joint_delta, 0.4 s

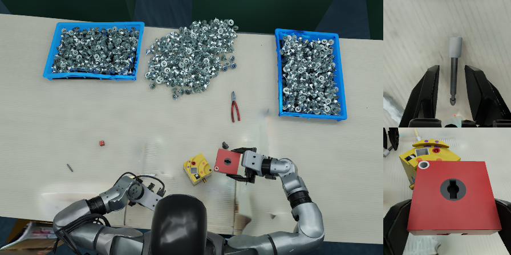R joints -46 -77 50 7 55 -13 60, 268 -130 128, 14 86 -49, 99 -15 1, 72. L joints -31 78 -49 -38 3 25 -60, 145 131 15, -12 -30 -95, -90 43 -3, 26. Camera 42 -8 1158, 31 1 -95, 7 -100 1

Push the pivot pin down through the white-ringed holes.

R500500500500500500500459 L502504499499499500501496
